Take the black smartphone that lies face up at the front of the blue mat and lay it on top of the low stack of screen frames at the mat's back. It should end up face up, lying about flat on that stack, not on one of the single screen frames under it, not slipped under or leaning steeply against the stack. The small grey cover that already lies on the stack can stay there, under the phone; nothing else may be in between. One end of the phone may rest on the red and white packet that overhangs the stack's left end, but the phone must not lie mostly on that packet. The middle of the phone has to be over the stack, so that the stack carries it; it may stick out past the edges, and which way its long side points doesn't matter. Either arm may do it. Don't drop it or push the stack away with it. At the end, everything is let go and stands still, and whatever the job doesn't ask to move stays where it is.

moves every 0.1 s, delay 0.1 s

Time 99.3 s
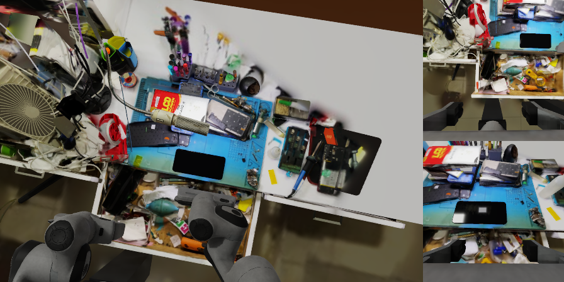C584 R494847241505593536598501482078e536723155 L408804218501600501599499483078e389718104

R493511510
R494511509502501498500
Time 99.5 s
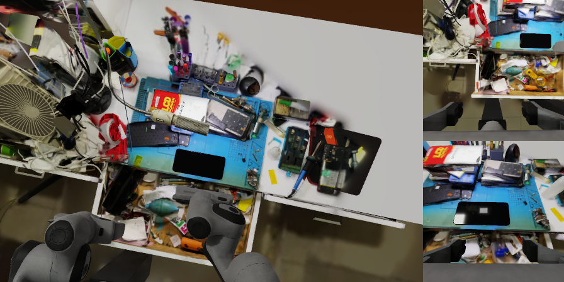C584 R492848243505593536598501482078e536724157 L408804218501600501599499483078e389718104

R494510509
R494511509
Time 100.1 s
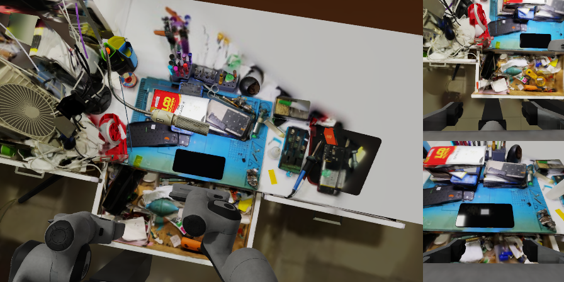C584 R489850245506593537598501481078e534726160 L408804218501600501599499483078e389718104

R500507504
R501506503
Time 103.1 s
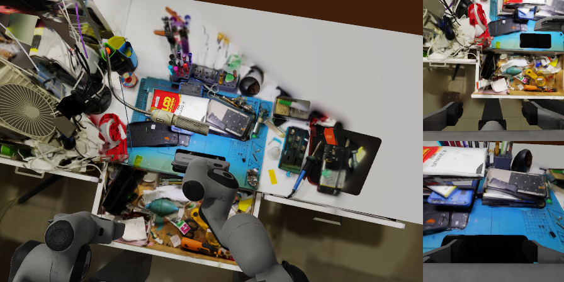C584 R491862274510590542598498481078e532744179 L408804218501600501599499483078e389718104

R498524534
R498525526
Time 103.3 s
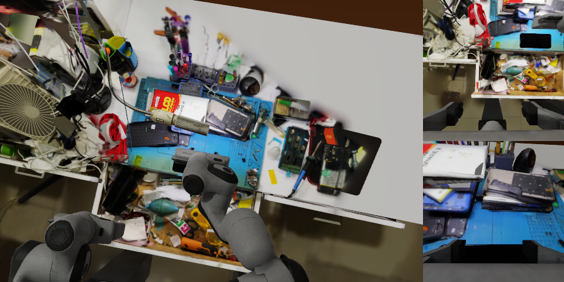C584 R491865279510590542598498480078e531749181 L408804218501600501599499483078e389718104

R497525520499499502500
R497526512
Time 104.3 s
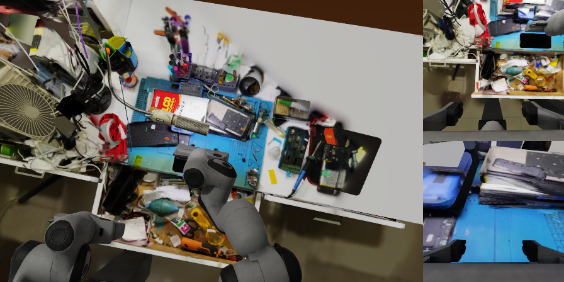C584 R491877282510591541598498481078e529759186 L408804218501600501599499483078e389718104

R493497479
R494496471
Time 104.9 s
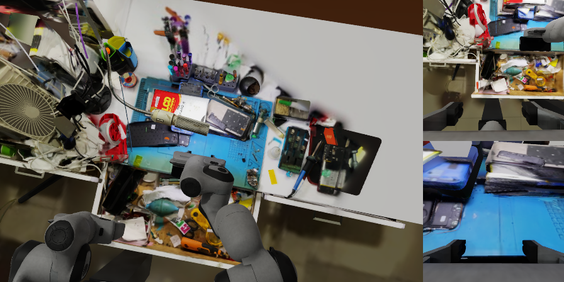C584 R488878275509590543598499481078e525755184 L408804218501600501599499483078e389718104

R500495477
R501495484
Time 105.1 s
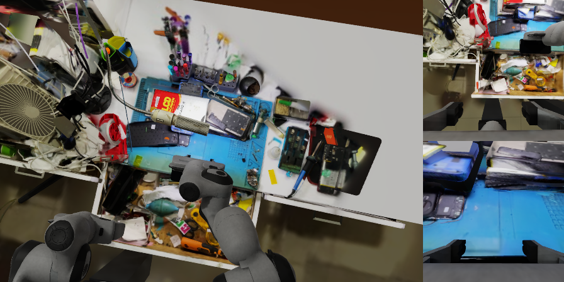C584 R487878271510590542598498481078e524754183 L408804218501600501599499483078e389718104

R501495488
R502491491499499501500
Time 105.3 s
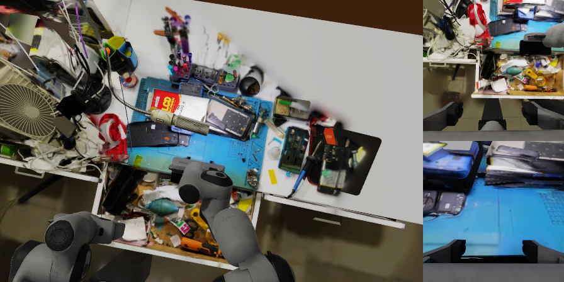C584 R487878270510590542598498481078e524753182 L408804218501600501599499483078e389718104

R502488493500497499500
R502482493501492494500
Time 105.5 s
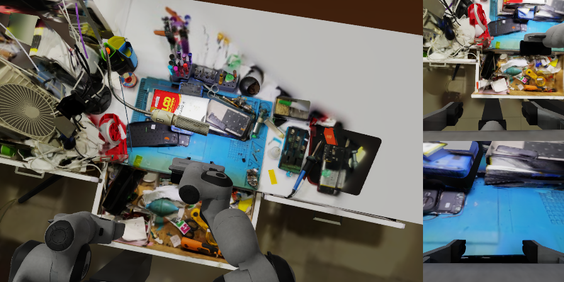C584 R487877269510590542598498481078e524752182 L408804218501600501599499483078e389718104

R502477493503487488500
R501475489504484483500
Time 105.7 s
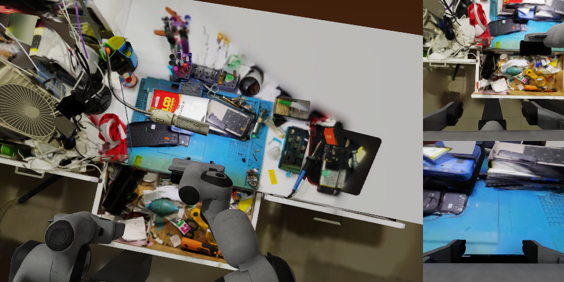C584 R487876270511589544599496484078e523751181 L408804218501600501599499483078e389718104

R500475484504482481500
R498476476504481480500
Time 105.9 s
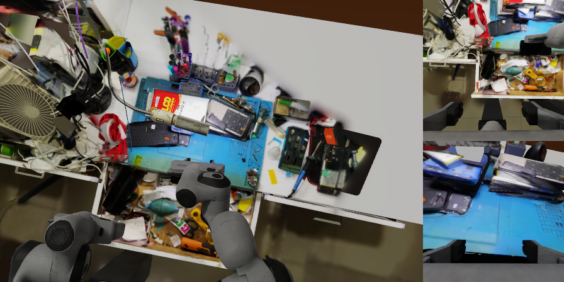C584 R487873269514587547599488492078e522749179 L408804218501600501599499483078e389718104

R498477470503481479500
R498480465503481479500
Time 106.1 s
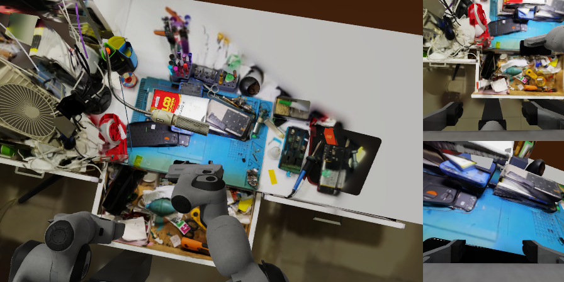C584 R486870267518584551598478501078e519747176 L408804218501600501599499483078e389718104

R498481462503481479500
R498485460504481479500
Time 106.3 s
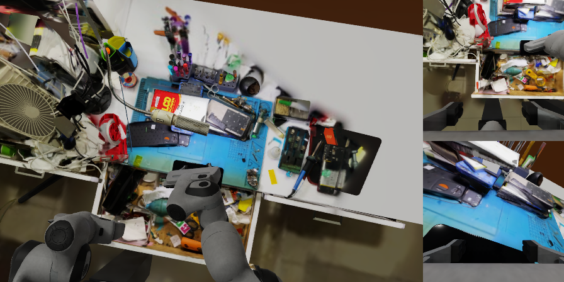C584 R485868263522580555594468509078e516744173 L408804218501600501599499483078e389718104

R498489459504481479500
R498493460504482479500
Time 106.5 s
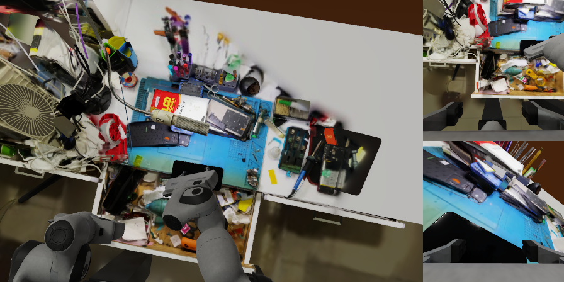C584 R484866259525576560588457518078e514741170 L408804218501600501599499483078e389718104

R498496461504482480500
R499498465504483480500
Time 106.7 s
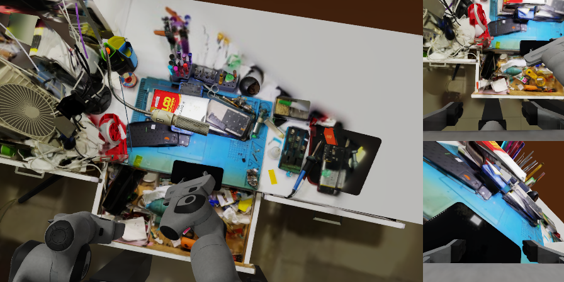C584 R482866254527572565581447525078e512739166 L408804218501600501599499483078e389718104

R500499468504483480500
R501500474504483480500
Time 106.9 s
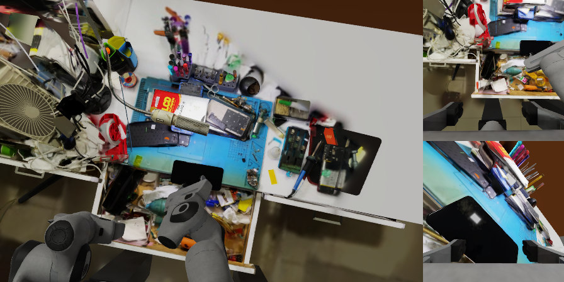C584 R481866249527567569573438531078e510738164 L408804218501600501599499483078e389718104

R502501480504482479500
R504504487503481479500
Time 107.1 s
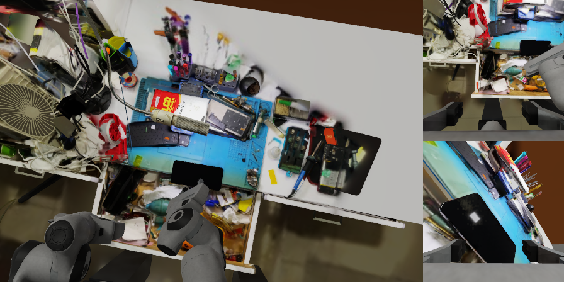C584 R480867246527562574563431534078e507738162 L408804218501600501599499483078e389718104

R505507492503481478500
R506513497503482478500
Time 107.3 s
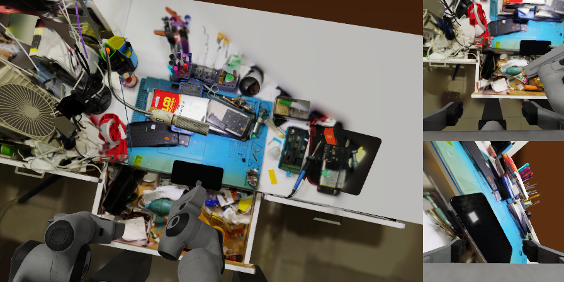C584 R480867245526557578553424538078e506738161 L408804218501600501599499483078e389718104

R505518500503482477500
R504520502503482477500
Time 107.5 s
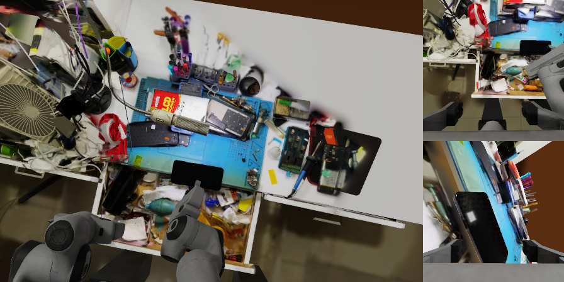C584 R481867245523552582541418540078e504739161 L408804218501600501599499483078e389718104

R504519503503482476500
R504516507502486481500
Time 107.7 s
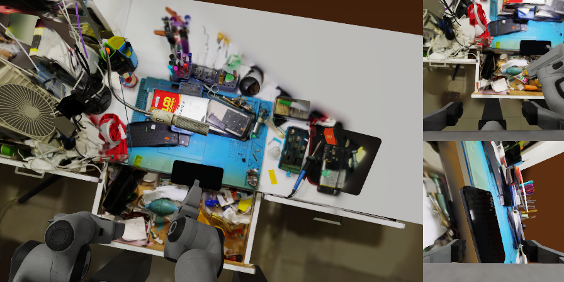C584 R481869246521548585528413541078e503741161 L408804218501600501599499483078e389718104

R504512509501490486500
R503509511501494490500
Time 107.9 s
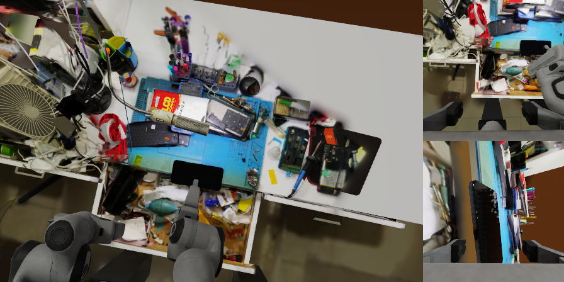C584 R482871246518544588518411541078e501743162 L408804218501600501599499483078e389718104

R502507511500495492500
R502507510500497494500
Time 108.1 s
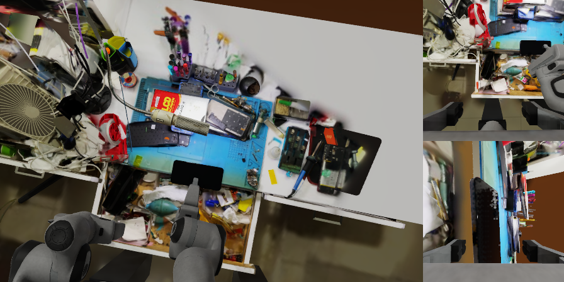C584 R482871248517543589513410541078e500744162 L408804218501600501599499483078e389718104

R502508510499498495500
R503509509499499496500
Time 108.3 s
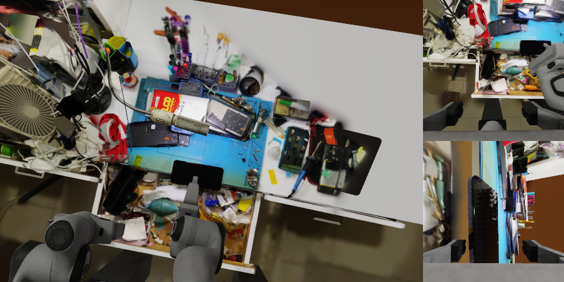C584 R482871249516542589511409540078e500744163 L408804218501600501599499483078e389718104

R503509507498500496500
R503509504498500497500
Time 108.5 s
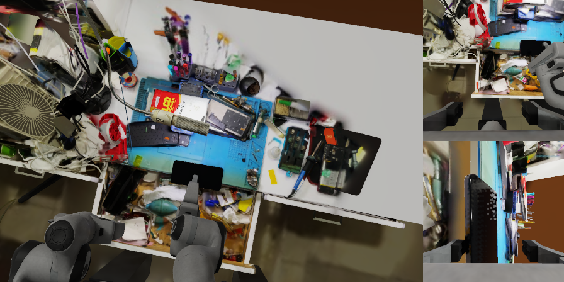C584 R482871251516541590511409540078e500745163 L408804218501600501599499483078e389718104

R503509502498500497500
R503508501497500497500
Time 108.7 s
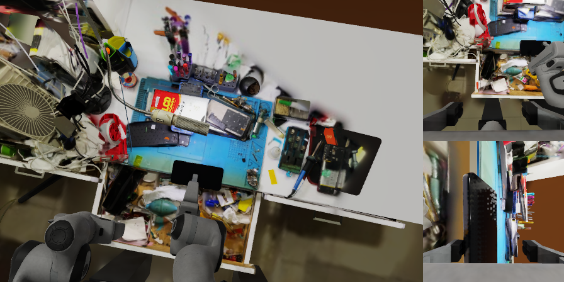C584 R482871251516541590510409540078e500745163 L408804218501600501599499483078e389718104

R503508501497500497500
R503508501497500497500
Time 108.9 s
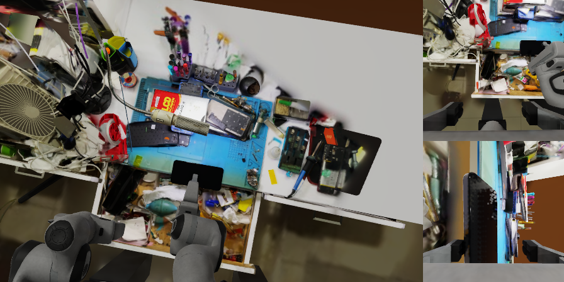C584 R482871251516541590510409540078e500745163 L408804218501600501599499483078e389718104

R503507501498500498500
R502506501
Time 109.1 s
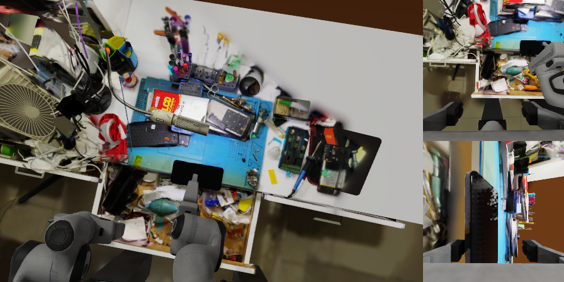C584 R482872251517541590508409540078e500746164 L408804218501600501599499483078e389718104

R501504500
hold
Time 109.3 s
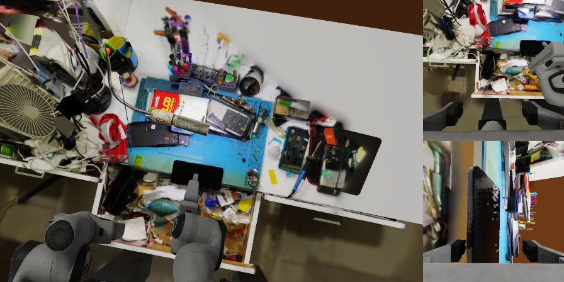C584 R483873251517542589508409541078e500746164 L408804218501600501599499483078e389718104

hold
R499499499
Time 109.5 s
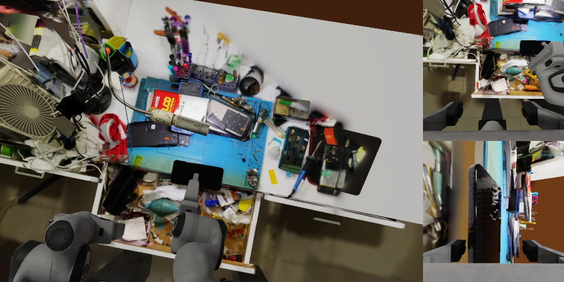C584 R483874252517542589508409541078e500747164 L408804218501600501599499483078e389718104

R499499499
hold
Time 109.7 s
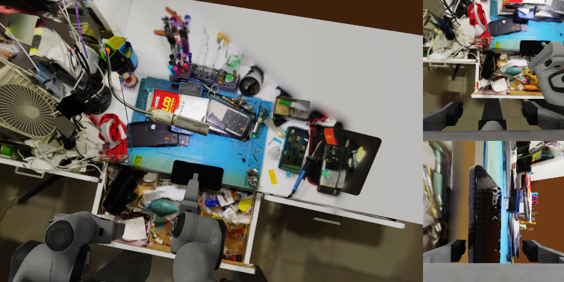C584 R483874252517542589508409541078e500747164 L408804218501600501599499483078e389718104

hold
hold
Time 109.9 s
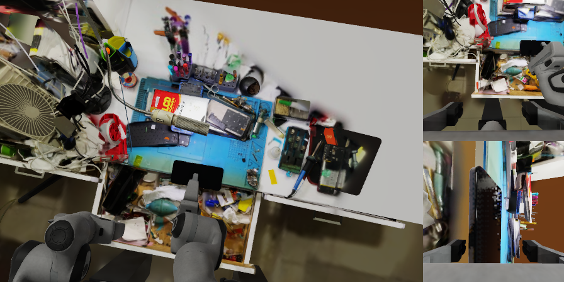C584 R483874252517542589508409542078e500747165 L408804218501600501599499483078e389718104

hold
R500498499
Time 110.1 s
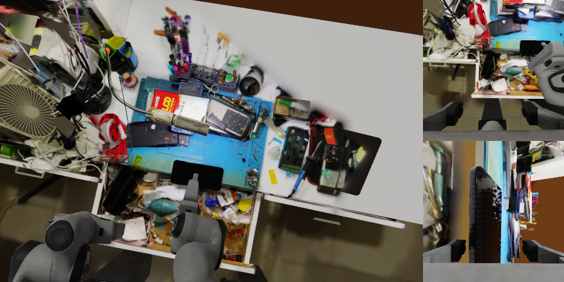C584 R483874252517542589508409542078e500747165 L408804218501600501599499483078e389718104

R500498499
R500498499
R500498499
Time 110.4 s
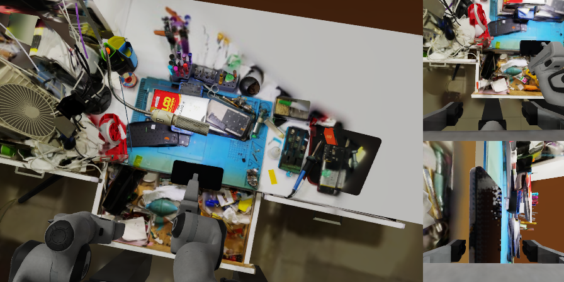C584 R483874251517542589508409542078e500747165 L408804218501600501599499483078e389718104

R501498500
R501498500
R501498500
R501498500
R501498499
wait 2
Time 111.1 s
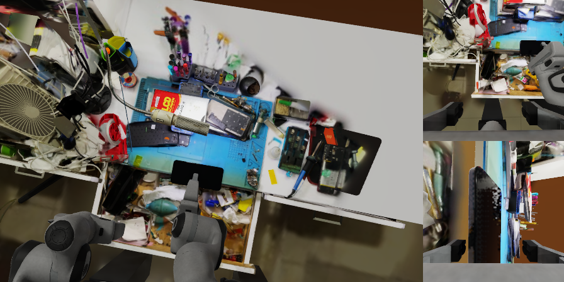C584 R482874252517542589508409542078e500747165 L408804218501600501599499483078e389718104

hold
hold
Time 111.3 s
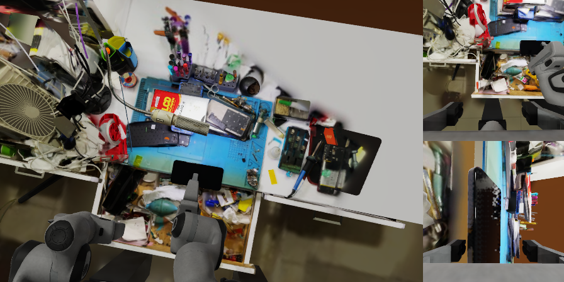C584 R482873252517542589508409541078e500747165 L408804218501600501599499483078e389718104

hold
hold
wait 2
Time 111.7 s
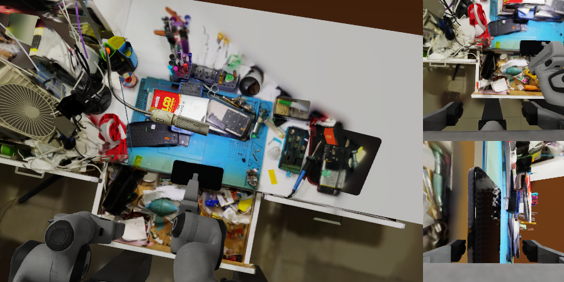C584 R483873252517542589508409541078e500746165 L408804218501600501599499483078e389718104

hold
hold
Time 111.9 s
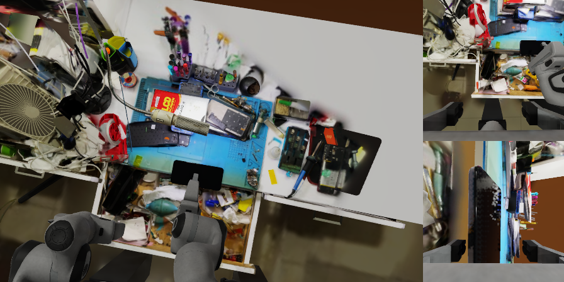C584 R483873251517542589508409541078e500746164 L408804218501600501599499483078e389718104

hold
hold
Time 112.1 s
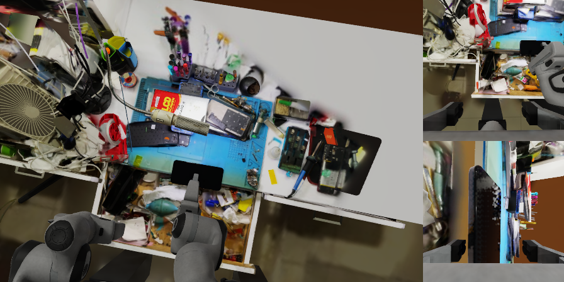C584 R483873251517542589508409541078e500746164 L408804218501600501599499483078e389718104

hold
hold
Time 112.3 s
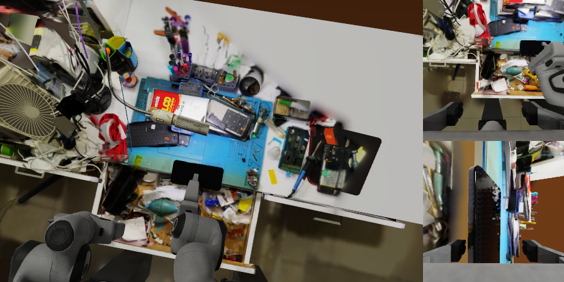C584 R483873251517542589508409541078e500746164 L408804218501600501599499483078e389718104

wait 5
R500499501
R501499502501500500500
R501498502502500499500
R501497502503500499500
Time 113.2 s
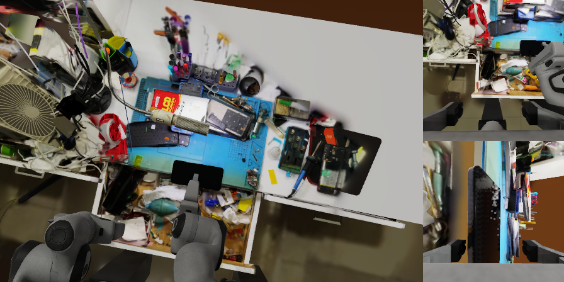C584 R483873251517542589508409541078e500746164 L408804218501600501599499483078e389718104

R500497501503500499500
R499497500503499500500
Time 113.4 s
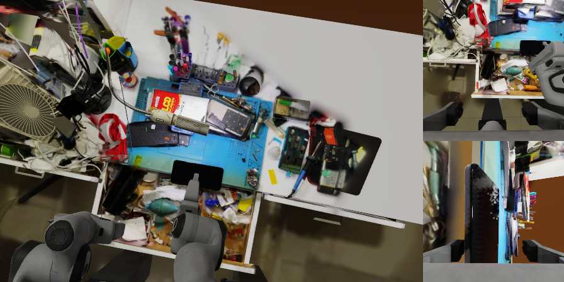C584 R483872252518540590508408540078e500746164 L408804218501600501599499483078e389718104

R499497499503499500500
R498497498503499500500
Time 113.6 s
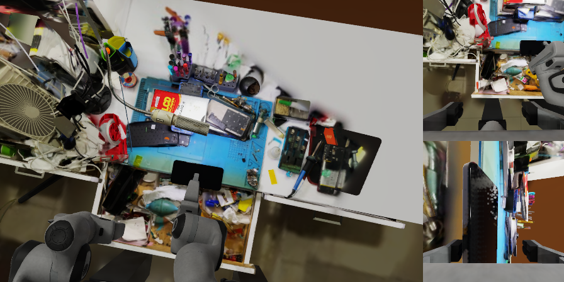C584 R484872252518539590507408538078e500746164 L408804218501600501599499483078e389718104

R498498498503499500494
R498498498502499500494
